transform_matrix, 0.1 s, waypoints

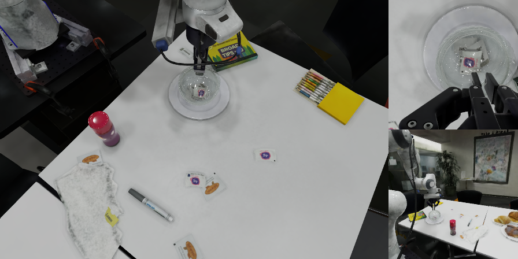R 509 216 121, -2 0 -100, -59 81 1, 15. Camera 801 -134 653, -30 34 -89, 74 67 1
matrix: -0.807 -0.590 -0.020 0.509 -0.590 0.808 -0.003 0.216 0.018 0.009 -1.000 0.121; gripper: 0.015

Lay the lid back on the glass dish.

matrix: -0.808 -0.589 -0.012 0.509 -0.590 0.808 0.007 0.217 0.006 0.013 -1.000 0.114; gripper: 0.000
